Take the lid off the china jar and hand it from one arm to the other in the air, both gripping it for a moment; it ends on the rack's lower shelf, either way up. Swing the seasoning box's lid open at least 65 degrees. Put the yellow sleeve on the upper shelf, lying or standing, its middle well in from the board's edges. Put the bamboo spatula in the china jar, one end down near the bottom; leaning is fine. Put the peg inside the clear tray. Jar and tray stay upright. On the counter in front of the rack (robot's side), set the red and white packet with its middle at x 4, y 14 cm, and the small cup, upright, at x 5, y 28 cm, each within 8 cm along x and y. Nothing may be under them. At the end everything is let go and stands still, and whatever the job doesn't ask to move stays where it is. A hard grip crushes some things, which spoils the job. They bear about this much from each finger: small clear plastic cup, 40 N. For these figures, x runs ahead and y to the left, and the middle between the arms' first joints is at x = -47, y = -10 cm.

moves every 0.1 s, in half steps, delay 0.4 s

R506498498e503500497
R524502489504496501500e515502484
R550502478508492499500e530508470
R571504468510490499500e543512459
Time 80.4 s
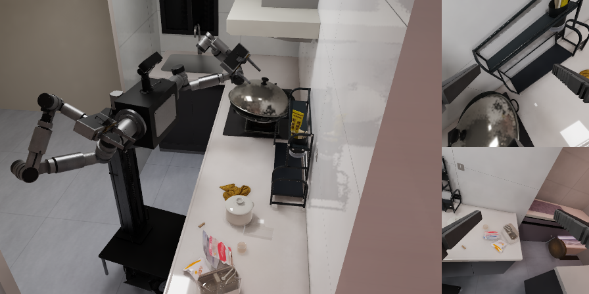C534 R417701545588535466478468408092e324723528 L546718730575562476443540428093e523725769

R593510456512488498500e555520453
R609524448516488497500e563534450
R620544442518492496500e568550452
R628570435520494497500e570566458
R625598434521496499500e562586472
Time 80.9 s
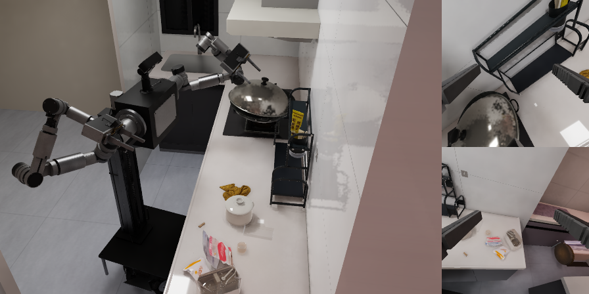C534 R426700541590534472481472406092e329723524 L546718730575562476443540428093e523725769

R617624435520500501500e552600486
R604658435520504503500e536612504
R584676444516506503500e521620524
R560688455516510503500e503620544
R536706470514512510500e489610557
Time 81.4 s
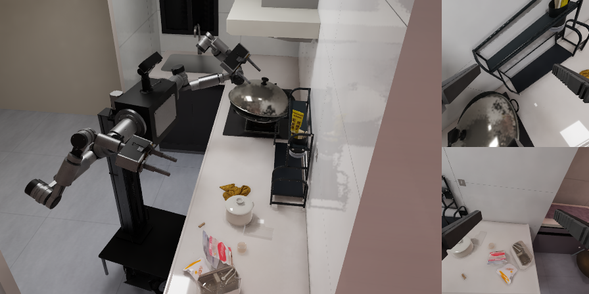C534 R462716522593533484487489402092e347741513 L546718730575562476443540428093e523725769

R512702485510512511500e475598568
R493690498508512512500e464582577
R476674509505510513500e460566578
R467646516502508512500e459550574
R466616518503508509500e463534564
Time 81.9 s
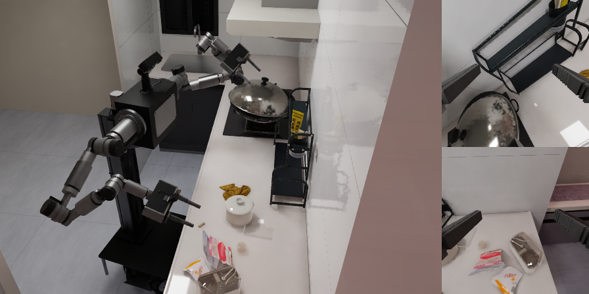C534 R479762508590538480478500402092e349770521 L546718730575562476443540428093e523725769

R473586518503506508500e471522549
R482552515e483512529
R493520509e493504511
R498508507
R500504506
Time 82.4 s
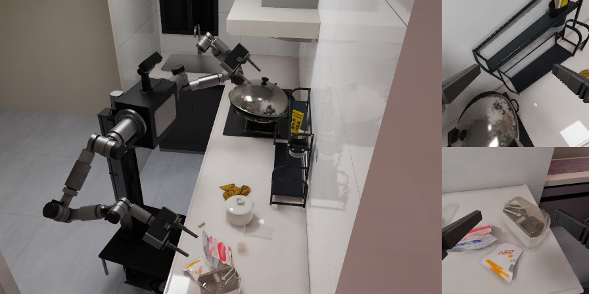C534 R473800509584547472469500405092e341784539 L546718730575562476443540428093e523725769

R500504506
R499504504
R499504504
R499502504
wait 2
R504522499500500500460
R509542497500500500460
R512554498500500500460
R514560497500500500460
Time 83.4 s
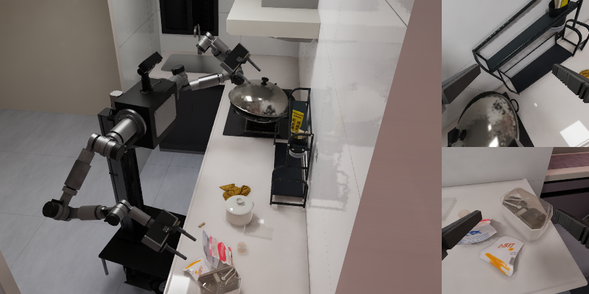C534 R471805510583548472469500405092e339786542 L546718730575562476443540428093e523725769

R521554494500500500460
R525542493500500500460
R524530491500500500470
R526520491500500500484
R518510496
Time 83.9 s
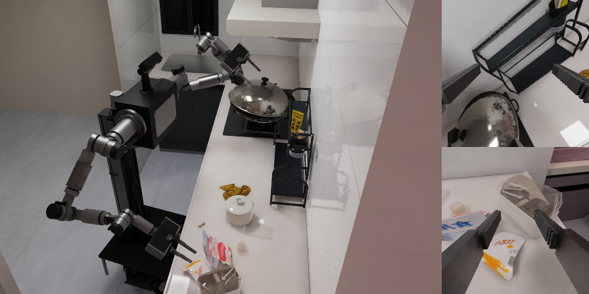C534 R474816510583548472469500405043e340789545 L546718730575562476443540428093e523725769

R506500500
hold
hold
hold
R515512501
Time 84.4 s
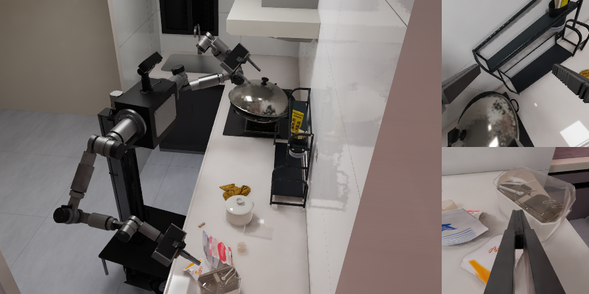C534 R480824508583548472468500405000e346793545 L546718730575562476443540428093e523725769

R532524501
R544532504
R548532504
R539524501
R530516496
R519508489
R511500483
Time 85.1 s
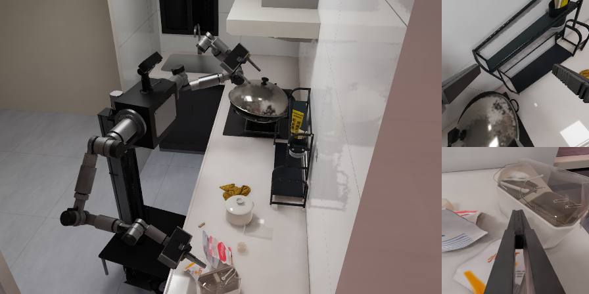C534 R485828508583549472469500405000e352797547 L546718730575562476443540428093e523725769

R507488485
R506482487
R506480487
R506478487
R507476483
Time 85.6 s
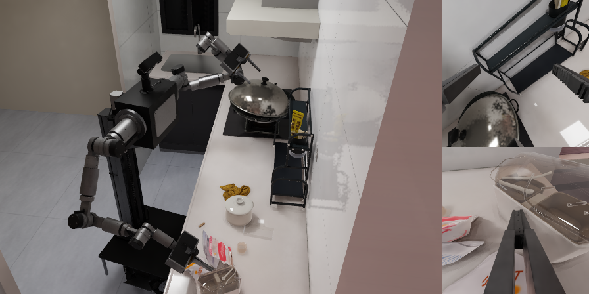C534 R492832506583548472469500405000e359800546 L546718730575562476443540428093e523725769

R508474480
R509476478
R510476475
R512472468
R515472465
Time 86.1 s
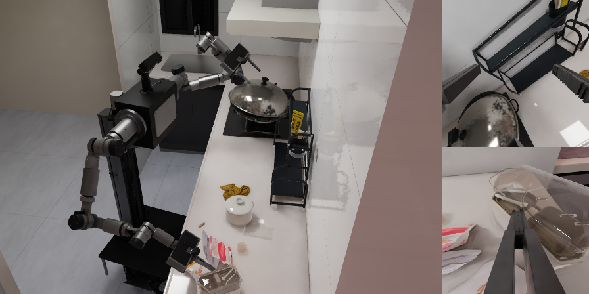C534 R494827503583548473469500405000e361799543 L546718730575562476443540428093e523725769

R517474458
R518476455
R519482451
R519488453
R518492460
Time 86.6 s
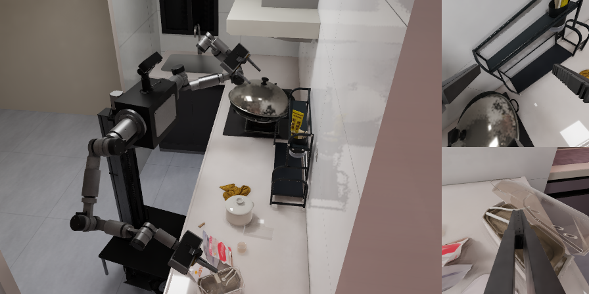C534 R498819494583548473469500405000e367796537 L546718730575562476443540428093e523725769

R517494464
R508496480
R502498495
hold
hold
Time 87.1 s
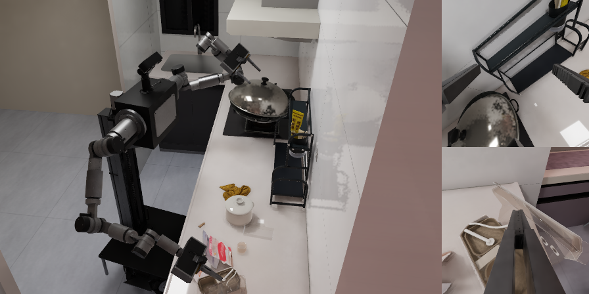C534 R502816482583548472469500405000e374793532 L546718730575562476443540428093e523725769

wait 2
R496496506493488498524
R492494513487478498524
R484490521480466497517
R483486529473456497500
R479486531473452497500
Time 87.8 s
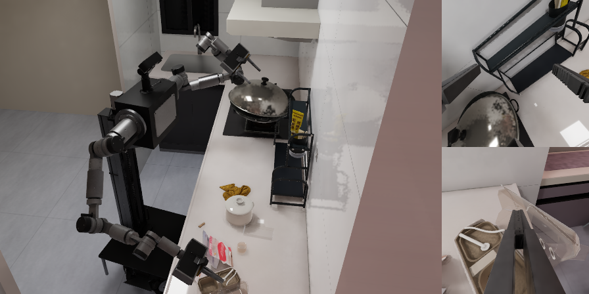C534 R503816481583548472468500405000e375793531 L546718730575562476443540428093e523725769

R480486533471450496500
R480488535473450495500
R480492533471450496500
R479494531473452495500
R480500533473454495500
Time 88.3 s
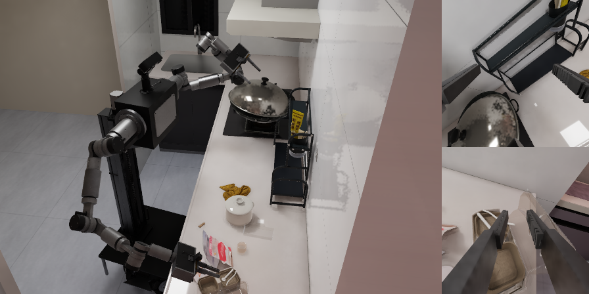C534 R499813488590542497508475404024e370789528 L546718730575562476443540428093e523725769

R481504530471452496500
R479508531469450496500
R481506530468450494500
R480512533471450496500
R480514533471450497500
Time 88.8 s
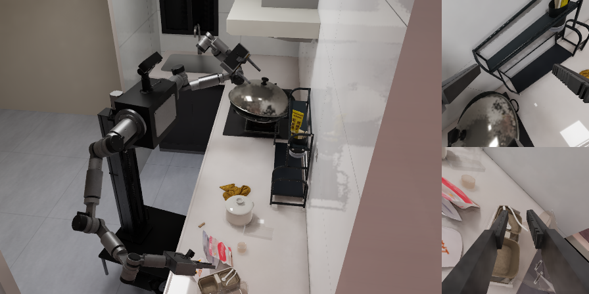C534 R493813497586542527548449429024e376786525 L546718730575562476443540428093e523725769

R482512528469450496500
R487520534471454496500
R495526540475458496500
R514532540485476499500
R529534539496492499500
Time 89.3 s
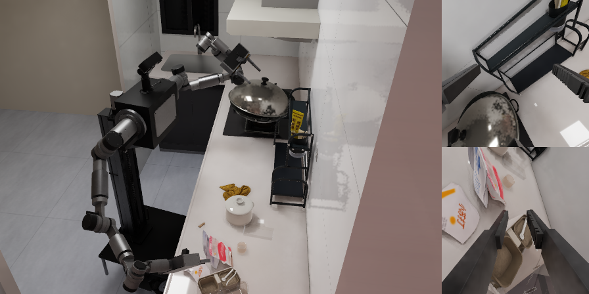C534 R487817506568552551569432477024e389780520 L546718730575562476443540428093e523725769

R527532533
R521524522
R510512511
R501502504
hold
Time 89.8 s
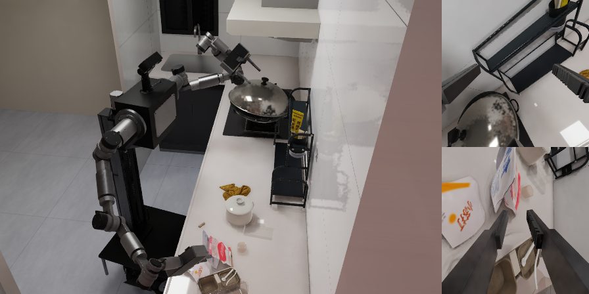C534 R489824516556559558570429505024e398779520 L546718730575562476443540428093e523725769

hold
hold
R508512510
R516524522
R518524526
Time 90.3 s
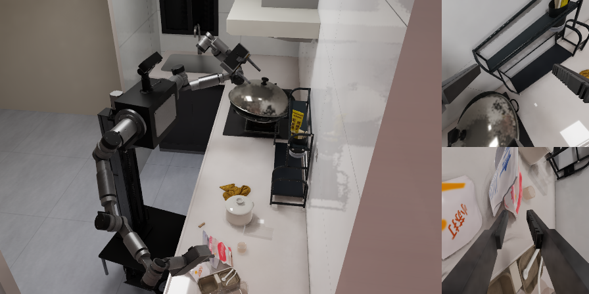C534 R491827518555559559570429505024e399780522 L546718730575562476443540428093e523725769

R516522522
R517520519
R517520519
R515518518
R514516516
R507508508500500500476
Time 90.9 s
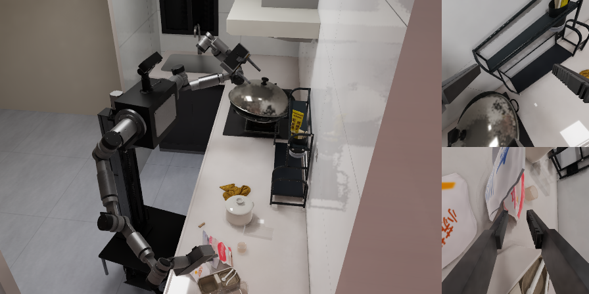C534 R495832523556559558570429505024e401783524 L546718730575562476443540428093e523725769

R501502504500500500476
R500500500500500500486
R500500500500500500494
hold
hold
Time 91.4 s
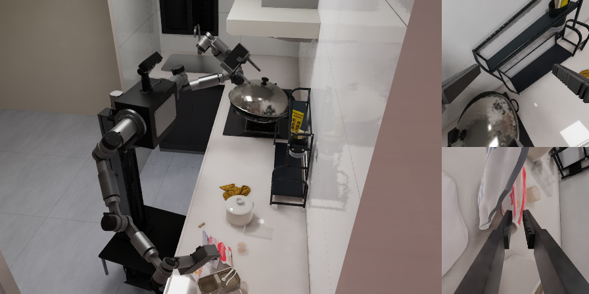C534 R498835526556559559570429505010e403784526 L546718730575562476443540428093e523725769

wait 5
R502480499
R504458501
R504446501
R507438502500502500497
R512426515500508500497
R516412526498514501497
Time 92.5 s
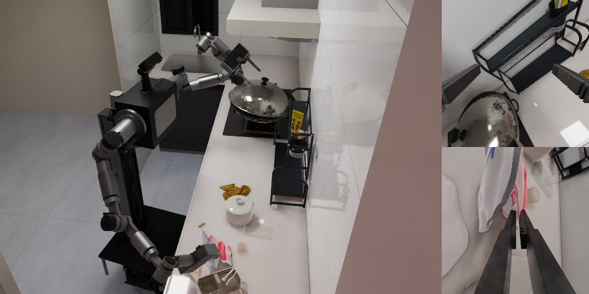C534 R498833527555559559570429505004e402784526 L546718730575562476443540428093e523725769

R521408546498518501497
R528404560499518498497
R532432589499514498497
R537454614499510498497
R539480626
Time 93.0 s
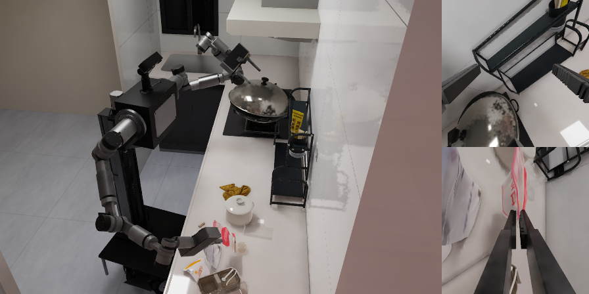C534 R502813532560560554571430499004e399784525 L546718730575562476443540428093e523725769

R538496635500502500497
R538502637
R539504639499502498497
R540502641
R540504641
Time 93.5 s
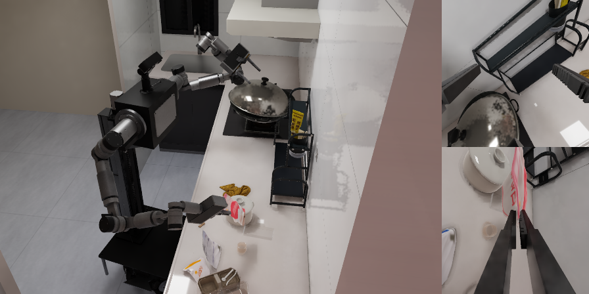C534 R511799559566559547570429492004e401788530 L546718730575562476443540428093e523725769

R538504637500502500497
R540502641
R540502641
R539502639500502500497
R537506640
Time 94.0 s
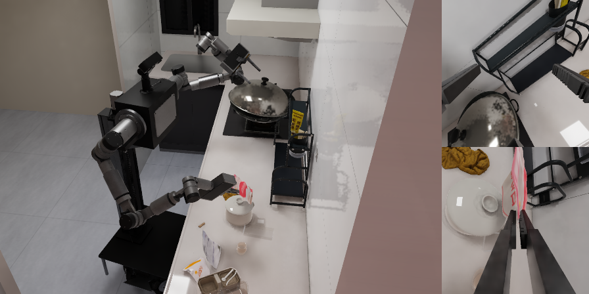C534 R522801596566559545570429490004e415794545 L546718730575562476443540428093e523725769

R536512638499502498497
R534522626
R532530618
R530542602
R525554589
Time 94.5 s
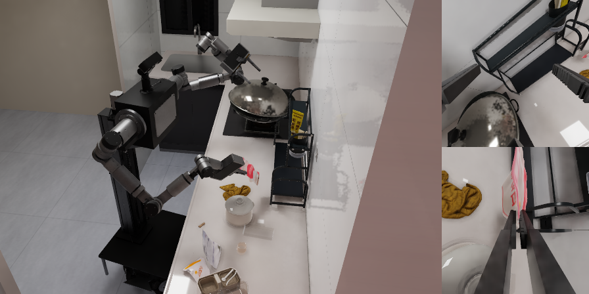C534 R533803633567559544570429488004e430795567 L546718730575562476443540428093e523725769

R523570577
R520580567
R517572553
R514560546
R508544529
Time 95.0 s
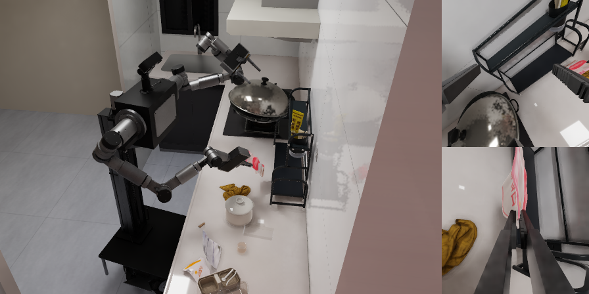C534 R541814661568559544569429488004e435793586 L546718730575562476443540428093e523725769

R503530516
R502524506
R501522502
R501512502500502500525
R498502501501502502525
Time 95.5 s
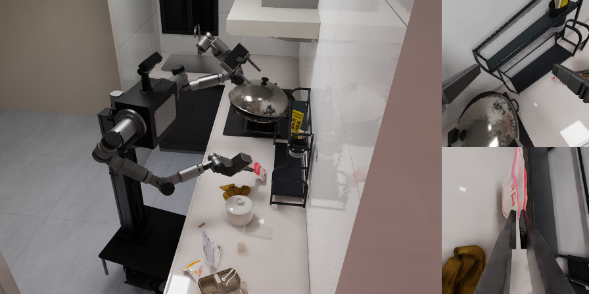C534 R545830671568559544570429488004e435793596 L546718730575562476443540428093e523725769

R500498500500500500516
hold
hold
hold
hold
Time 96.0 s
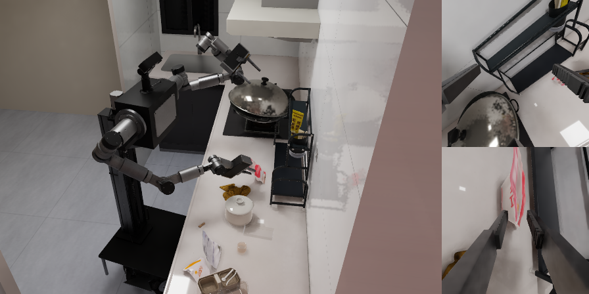C534 R545834672568559543569429488026e434793597 L546718730575562476443540428093e523725769

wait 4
R484488491
R468474482
R465460472501504502534
R465452468503506503534
R466428459507516508524
R469410449511526513511
R472408438512532515500
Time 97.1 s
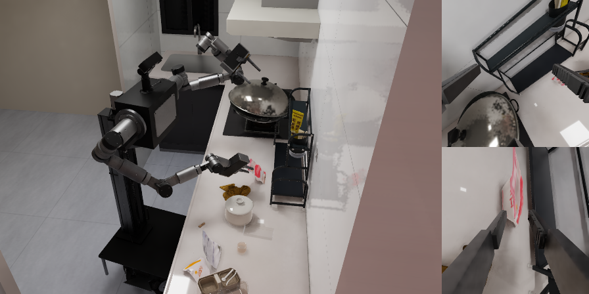C534 R542830671568559544569429488028e432795595 L546718730575562476443540428093e523725769

R471406430515538518500
R471428419520546520500
R470456409521552524500
R472484404522554526500
R474504403524556525500
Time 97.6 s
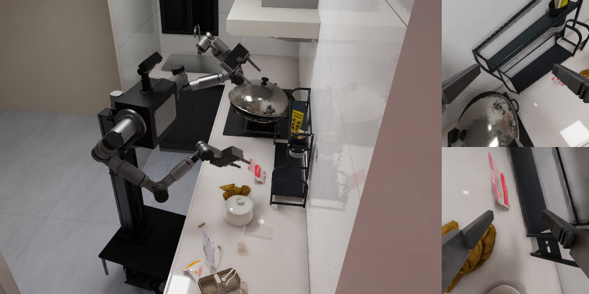C534 R532809656570563534572440465062e430797593 L546718730575562476443540428093e523725769

R477518400524558525500
R478528402524556525500
R477530404524554525500
R477528404523554528500
R481524418519548523500
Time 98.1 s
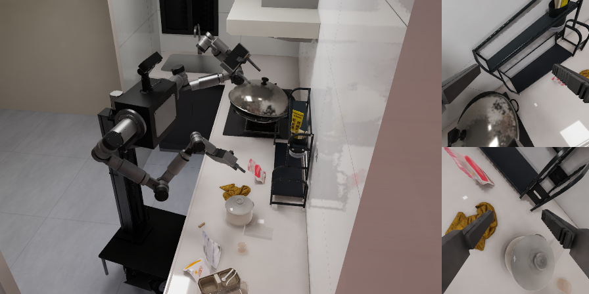C534 R525802631566574513553467422062e432794597 L546718730575562476443540428093e523725769

R487518433517540517500
R490514453511526513500
R492510467507518508500
R497504484504510505500
hold
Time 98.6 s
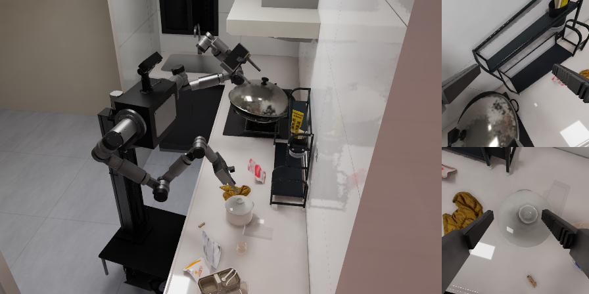C534 R519808609552585502516493401062e433793597 L546718730575562476443540428093e523725769

hold
hold
hold
R508518504500500500494
R517534505499498498494
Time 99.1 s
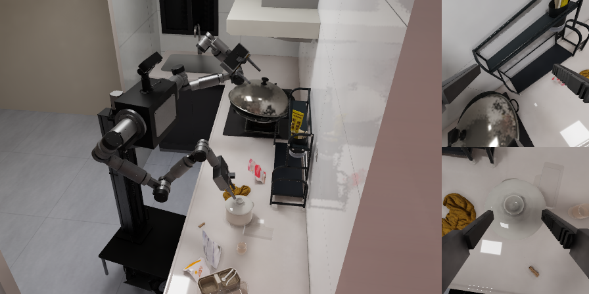C534 R517811601545589500501500400062e435792595 L546718730575562476443540428093e523725769

R517540505
R517536505
R516530503
R513526500
R511524500
R511524500
R506512500501500502463
